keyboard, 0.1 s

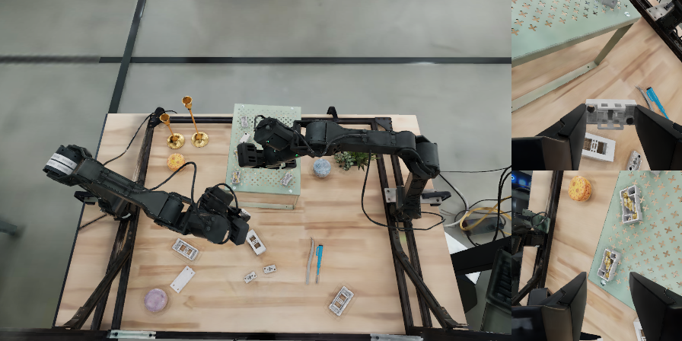R -19 788 385, -64 76 12, 76 60 24, 32. L -45 849 253, 71 64 31, 65 -42 -63, 36. Camera 1022, -1 91 42, 100 1 0

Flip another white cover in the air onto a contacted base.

R> d1 s5 k2 e2 j1 x1 L> a1 r4 w4 q1 l3 x36
